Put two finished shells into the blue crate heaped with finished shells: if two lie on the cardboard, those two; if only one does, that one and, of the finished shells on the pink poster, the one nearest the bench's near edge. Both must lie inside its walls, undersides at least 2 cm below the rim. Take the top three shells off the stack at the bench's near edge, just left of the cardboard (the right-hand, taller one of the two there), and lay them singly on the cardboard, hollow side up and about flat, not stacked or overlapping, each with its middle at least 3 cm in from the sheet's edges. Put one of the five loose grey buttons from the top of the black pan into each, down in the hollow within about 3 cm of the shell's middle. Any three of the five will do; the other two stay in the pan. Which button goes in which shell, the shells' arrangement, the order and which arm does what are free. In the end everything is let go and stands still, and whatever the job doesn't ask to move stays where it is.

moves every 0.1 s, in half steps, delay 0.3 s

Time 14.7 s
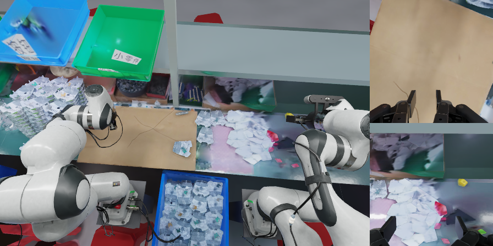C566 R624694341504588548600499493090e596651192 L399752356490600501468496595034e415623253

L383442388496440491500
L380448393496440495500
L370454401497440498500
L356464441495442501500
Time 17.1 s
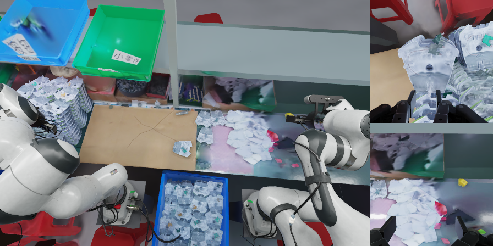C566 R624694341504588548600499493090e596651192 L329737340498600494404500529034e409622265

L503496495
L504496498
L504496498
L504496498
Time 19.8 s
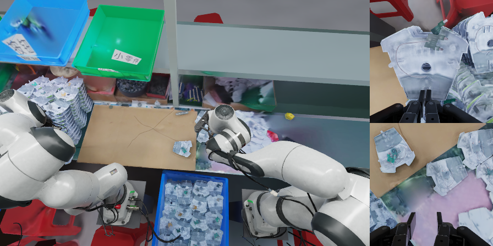C566 R538750333501600503561497579036e599623249 L328749342499600494404500527006e404623273

R347582506496458500500 L506438494
R377568507497468501500 L510450492
R400554507497476501500 L511462490
R431536510500486500500 L511472490
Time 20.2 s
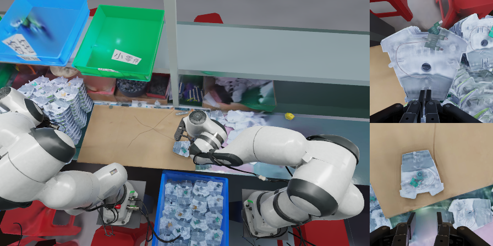C566 R511764332501600501535499594036e586627272 L327745343498600495404499526006e404623272

R454522510502490501500 L510476492
R473510510 L510476492
R485504510 L510476492
R491500507 L507478492
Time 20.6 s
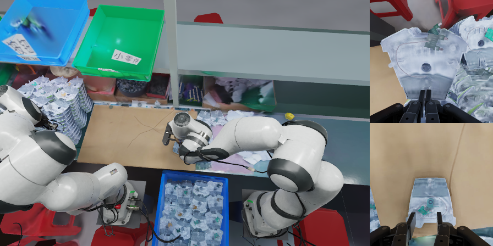C566 R498772332500600499522501597036e579633285 L327743343498600495404499526006e405623270

R494500506 L505482496
R494502506 L504490498
R494502506
R495502504
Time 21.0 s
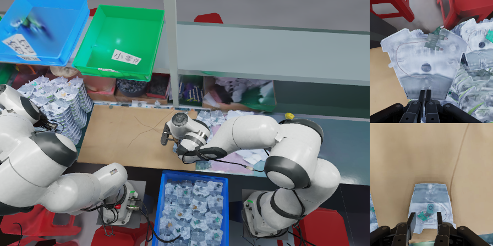C566 R495773332499600499521501598036e577634286 L328740342499600495403500526006e406622269

R496502502 L498506499
R496504502 L497506498
R499504502 L497506498
L497506498
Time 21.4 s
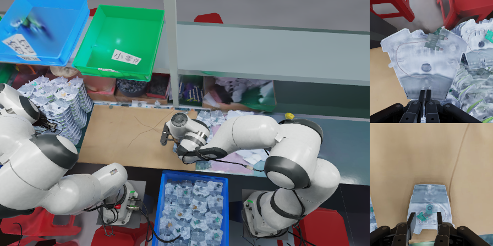C566 R495772333500600500520500598036e577634286 L329739342499600495404500526006e407622268

L497506498
L497506498
L498506499
L497504501
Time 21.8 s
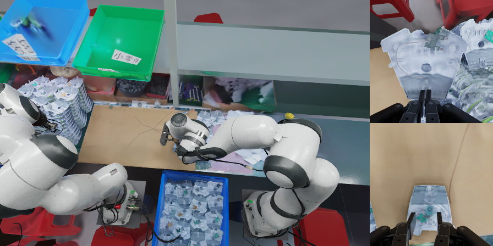C566 R494773333500600500520500598036e577634287 L329739342499600495404500527006e407622268

L497504501
L496504502
L496502502
L496502502
L496500502
L496500502
R473524510 L515498498500504500495
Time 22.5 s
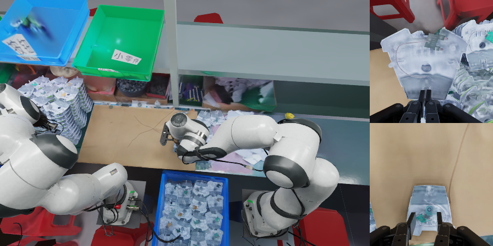C566 R494773333500600500520500598036e577635287 L329740342499600494404501527006e407622268

R446548516501502498500 L535498493
R436570517 L580498480502510497495
R434586516 L618496466503514495495
R459578510 L662492452506518494495
R483562509 L690486444509522493495
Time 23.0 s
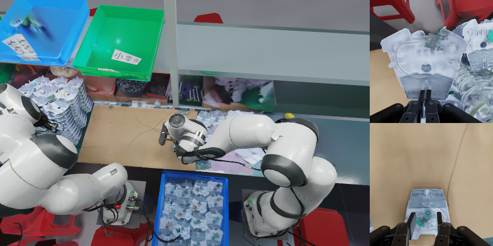C566 R492775334500600502521498598036e575636289 L330741342499600493404501528006e408622267

R496534507 L706492456511526493495
R501510505 L712502473513528489495
R500496504499502502493 L696526520514530488495
R499494502499500502493 L676548557515534486495
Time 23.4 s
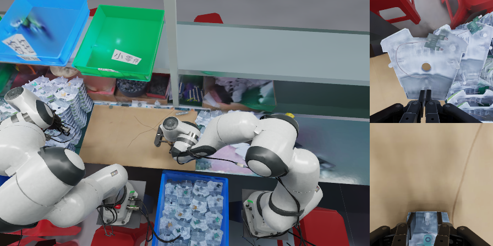C566 R486786335501600500521500598036e568644296 L349742338502600493407504537006e414623258

R500496500500500500486 L636568603515534486495
R500496500500500500493 L606584631513536487495
R501498498500500500472 L580594646509536485495
R501498498500500500479 L567604652507536485495
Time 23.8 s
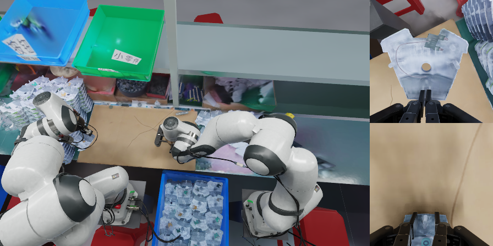C566 R486787336500600500521500598029e567645297 L376746342505600499414505551006e419625247

R501498498500500500478 L556612648505536487495
R501500498500500500491 L551620640505536487495
R501484498500500500494 L539626603507532488495
R501470498500500500494 L525628571507530488495
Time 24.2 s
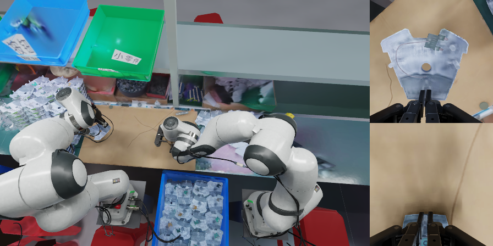C566 R486787336500600500521500598008e567645297 L390757360511599505425505566006e412623264

R501450498500500500494 L510606534507522492495
R504436498 L501582514506514494495
R508438495 L500548507505508496495
R511448493 L502524508505504496495
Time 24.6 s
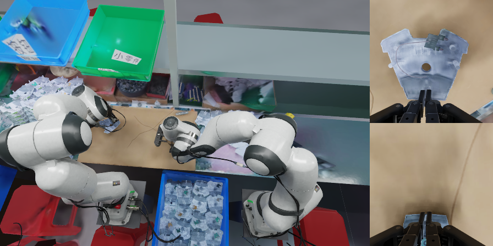C566 R485786336500600501521499598006e568644296 L396776374516599505436506577006e408626292

R512464491494502499494 L504508509506502494495
R513480489493502500494 L504500509506500494495
R513490489493502500494 L503500507505502496495
R514492488493502500494 L501500505505502496495
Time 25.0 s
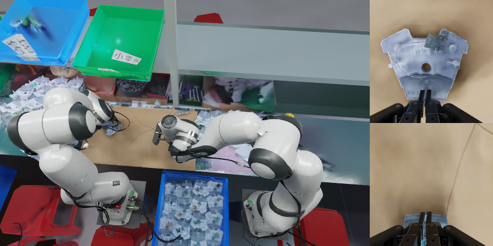C566 R484779337500600503520497598006e569642293 L395785375516599504439507579006e407630302

R513492487493500500494 L501500505505502496495
R513492487493500500494 L501500505505502496495
R512492488493500500494 L502500504
R511494493
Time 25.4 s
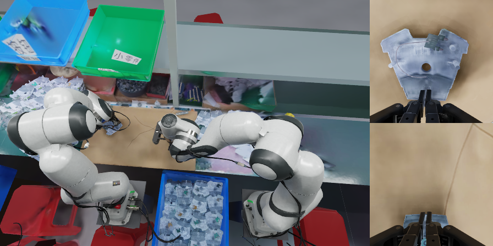C566 R484778337500600503521497598006e570641293 L395785375517598505440507579006e407630302

R509494496
R504496498
hold
hold
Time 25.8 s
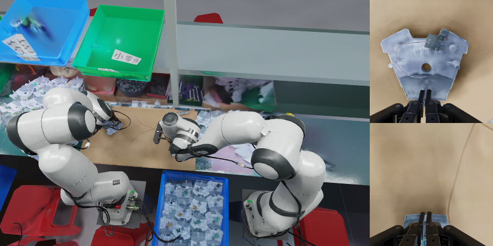C566 R486778336500600499522501598007e571641293 L395785376519598506440506580006e406630302

hold
hold
hold
R498494480500496500494 L500500500500498500529
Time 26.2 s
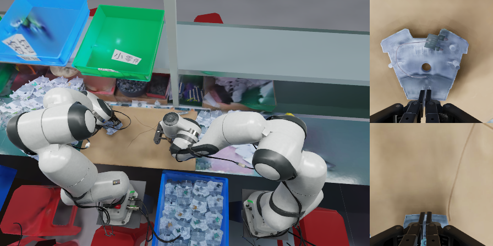C566 R486777336500600499522501598007e571640293 L396785376519598507440506580006e406630302

R499486460500492500494 L500500500500498500529
R497474412501486498494 L500498500500500500529
R498462375503482499494 L500498500500500500515
R500460337503478499494 L500476500
R505464314504474500494 L500454500
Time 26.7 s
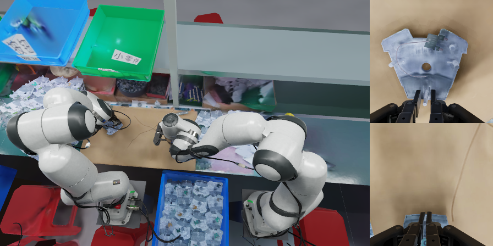C566 R485777332500600499519501598007e572639291 L396785376519598507440506580025e406630302

R505476305506474501494 L490412478497496501500
R505488305506474501494 L480374451495492501500
R503496308505476503494 L457358397491480504500
R498500310505476503494 L438358346489470507500
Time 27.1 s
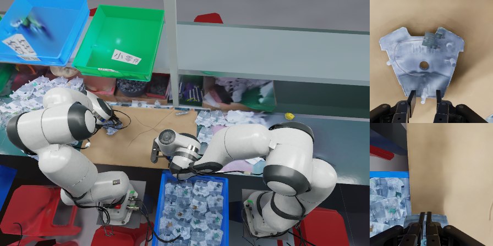C566 R484772308501600497507503600007e573634282 L395784377518598507440505580034e406630300

R492502311504478505494 L429372308488464509500
R490504312504478505494 L425384291488462509500
R486516314503476507494 L422392297488462512500
R485526316503474507494 L418396306489460514500
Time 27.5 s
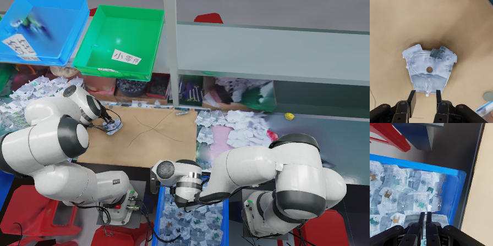C566 R485772277503600498490502600007e574630270 L387768369516599505434507575034e408624283

R483562338503470507494 L390408341488456516500
R479596352501470505494 L367420371487454518500
R477648398498470503494 L344446430487454518500
R475688436495474501494 L329468479486456515500
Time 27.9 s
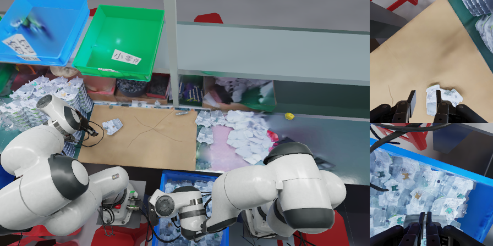C566 R486774248502600500476500597007e571630264 L373753343512599501421508561034e416623255

R473702472493478500494 L334488519484462511500
R471702490492482498494 L336506544482468510500
R470666491494490499494 L362518543481474508500
R469630489496494502494 L386522534483478506500
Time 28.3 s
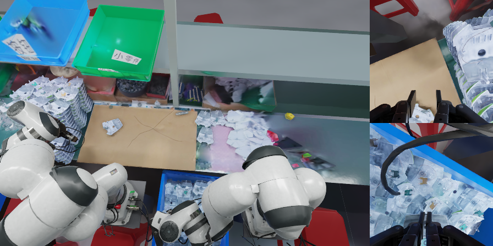C566 R487790234500600503459497591007e559638265 L351743333503600503409502542034e421625250

R470584484 L417518518485484505500
R474554485501500505494 L440506503489488507500
R478530487503502507494 L460498492491490507500
R481520489503502507494 L473492486493492508500
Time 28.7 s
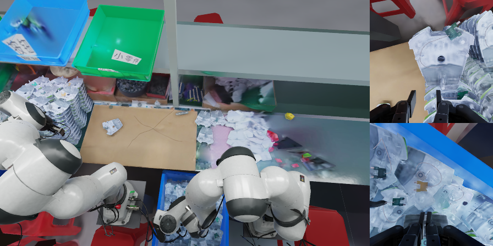C566 R487813234503600499454502589007e543653268 L334744340502600498405502532034e410622265

R483516490 L481490481494492506500
R486516492 L485492479494494506500
R488516493 L486494480494494506500
R487516495 L488494481494494506500
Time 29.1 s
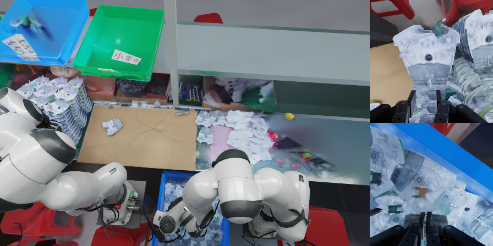C566 R485817234502600499454502589007e540656267 L329745343501600497405502530034e405623271

R491516492 L490494485495496504500
R492516493 L496494491
R494512494 L501494494
R497506498 L504494498
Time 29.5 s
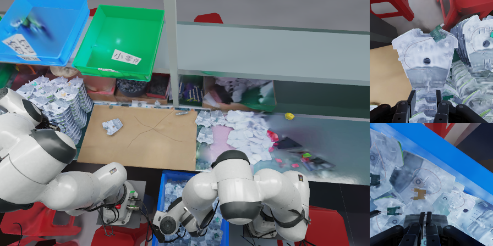C566 R484817234501600500454500589007e539656267 L328745341500600495404501528034e405623271

L505496499
L507496500
R503498502 L507496500
R503498502 L505496499
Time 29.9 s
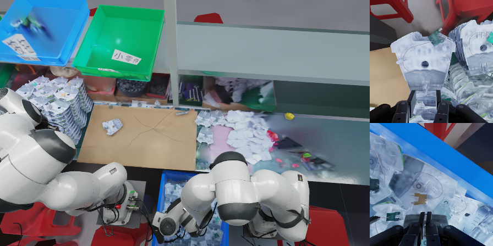C566 R483819232500600500454500589007e538658266 L327745340499600494404500527034e405623271

R503498502 L504496498
R503498502
R503498502
R503498502
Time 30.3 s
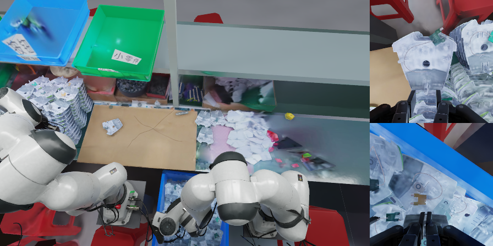C566 R483819232500600500454500589007e538658266 L327744340499600494404501527034e405623270

R503498502
R503498502
R503498502
R503498502
R503498502
R503498502
R504498500
R504498500
R504498500
hold
R503498499500498500529 L500532500500498500500
R501496498500498500529 L500562500
R501496498500500500528 L498570503
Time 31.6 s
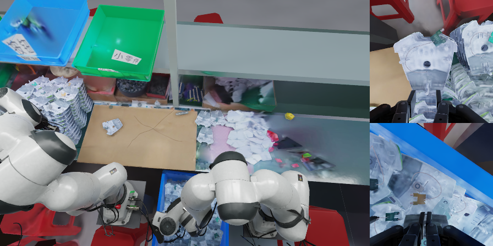C566 R483819233500600500454500589007e538658266 L327744340499600494404501527034e406623270

R498494499500500500515 L494566506501496503500
R496470500 L489548510
R496448500 L488528512
R497396501 L487516511501498503495
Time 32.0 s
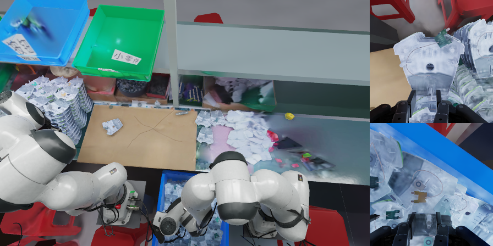C566 R484819233500600500454500589034e538658266 L329749339500600494404501527034e405623271

R501350505 L487510511501498503495
R507312509 L487510511501498503488
R512292512 L487512511502498501492
R518322513 L488512509502498501472
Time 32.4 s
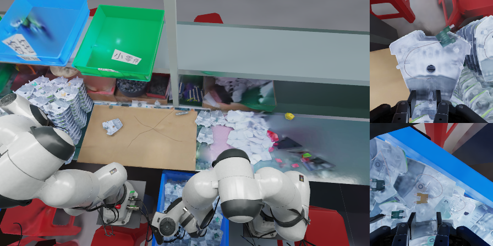C566 R482812231499600499455501589035e542654268 L329753339500600493404501526032e403623273

R521362512 L490512508500498500479
R521414508 L494508506500498500480
R515452502 L495504504500500500495
R508476495 L498488503500500500495
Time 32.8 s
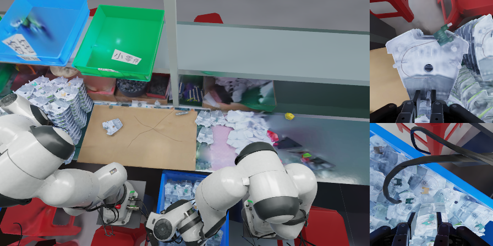C566 R481785232499600500455500589035e558638268 L328754340499600494403500526013e403623274

R501486494495498497500 L499474502500500500495
R498490492495498497500 L500456500
R496490491 L504440498
R496490488 L508438495
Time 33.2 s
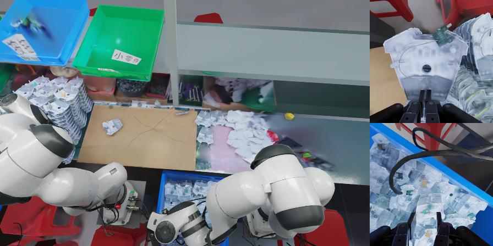C566 R484777234499600502454497589035e566632264 L327754340498600494403500525006e402623275

R496490488 L511442493
R495490490 L515454490
R494490494 L517464487
R492492498 L517472487
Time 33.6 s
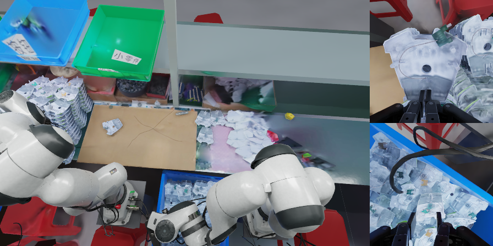C566 R484777234500600501454499589035e566632264 L326750342498600494403499525006e402623274

R495494501 L517476487
R497496501 L517476487
L517476487
L515478490
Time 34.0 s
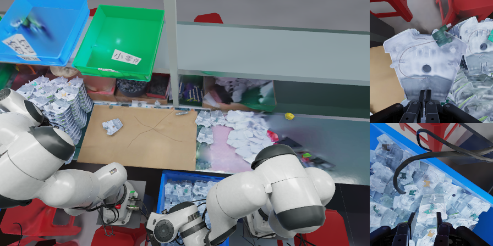C566 R484776233500600500453500589035e567632264 L325748342498600494403499525006e403623273

L511484493
L508492495
L507502497
L505508499
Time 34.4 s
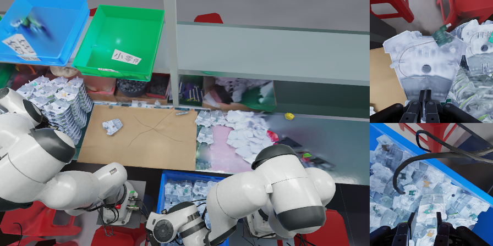C566 R483776233500600500454500589035e567632264 L327745341499600494403500525006e405623271

L503508499
L499506502
L495502504
L495500504
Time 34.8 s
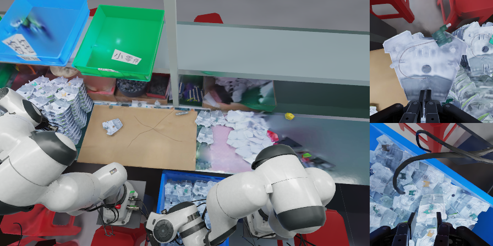C566 R483776233500600500454500589035e567632264 L328744340499600494403500525006e406622270

L495500504
L495500504
L495500504
L496502502
L496502502
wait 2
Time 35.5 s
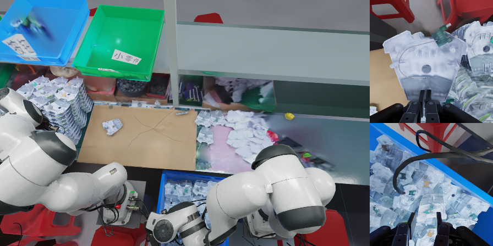C566 R483776233500600500454500589035e567632264 L328744340498600494403500525006e406622270

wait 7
L517502494499502497495
L539502489499506497495
L585500474502512497495
L628498462502516497495
L670490450505522499495
L697484444509524501495
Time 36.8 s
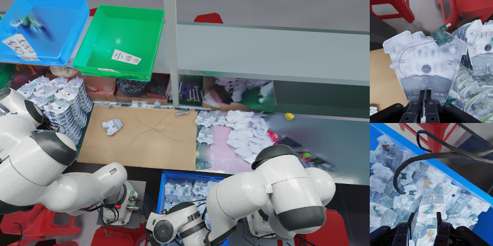C566 R484776233500600500453500588035e567632264 L330746340499600493404501527006e407622269

L714486454510526499495
L720494464511526497495
L721508497512526488495
L719522524511526481495
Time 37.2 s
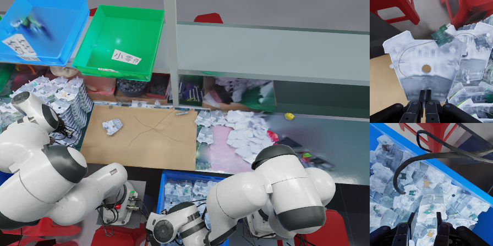C566 R484776233500600500453500588035e567632264 L350747336499600493407502536006e415623259

L707534555509524473495
L696542581507524469495
L686548598506522466495
L681554606504522465495
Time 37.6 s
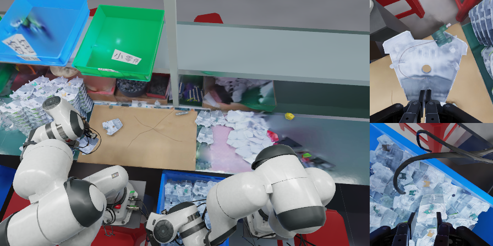C566 R484776233500600500453500588035e567632264 L381749337502600496413504549006e424627243

L677554609501524471495
L674552610503526476495
L670544605504528486495
L667538598505526491495
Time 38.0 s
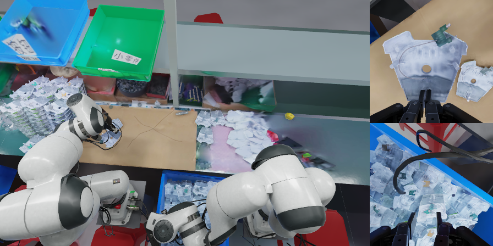C566 R484776233500600500453500589035e567632264 L408755349515599501420512558006e417624250

L665532590505526499495
L665528587507522504495
L659538581506520506495
L647548577507520509495
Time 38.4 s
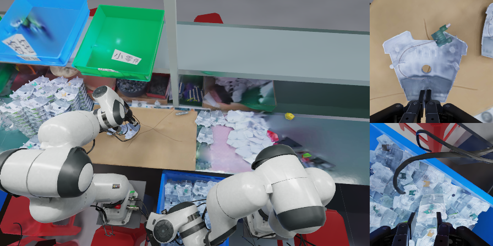C566 R484776233500600500453500589035e567632264 L432762363519598501429513569006e416622270

L610576561504520505495
L576598548503518502495
L532604528501514498495
L503600514501508498495
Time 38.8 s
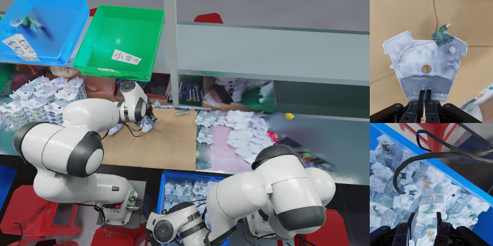C566 R484776233500600500453500588035e567632264 L455767374515599503437507577006e420625286

L493570508500506500495
L491542507
L492516509
L491502511
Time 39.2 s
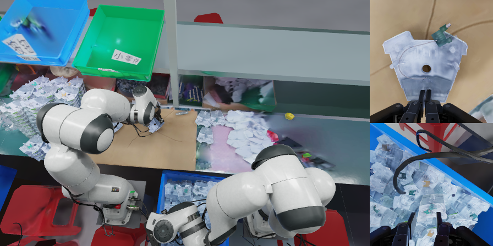C566 R484776233500600500453500589035e567632264 L462782377515599503441506581006e422631302

L490500508
L489500507
L489500507
L489500507
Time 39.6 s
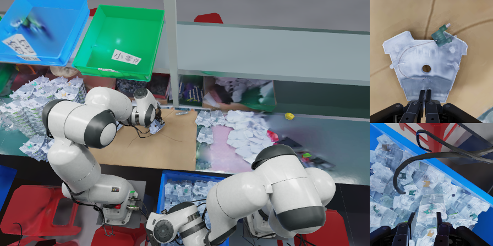C566 R484776233500600500453500589035e567632264 L462786377515599503441506581006e423633306

L491500507
L495500504
hold
hold
L502502497
